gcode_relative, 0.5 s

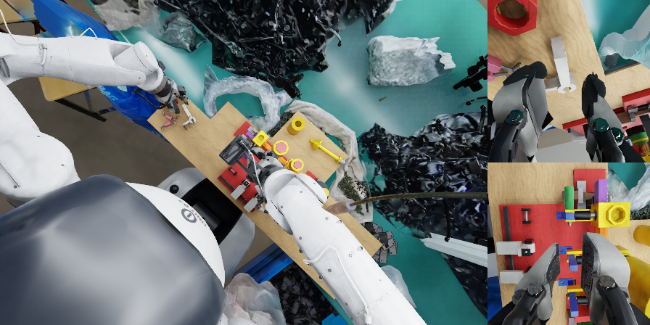R 313 -3 278, 11 53 -84, 99 -1 12, 17. L 296 320 93, 10 -29 -95, 93 -32 20, 27. Camera 241 -31 985, 6 6 -100, 69 -73 0

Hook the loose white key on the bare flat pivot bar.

T1 G91 G1 X0.0 Y0.0 Z0.0 A0.0 B0.0 C0.0 S17.3
T2 G91 G1 X-1.2 Y5.6 Z-4.0 A0.4 B2.4 C2.4 S28.3
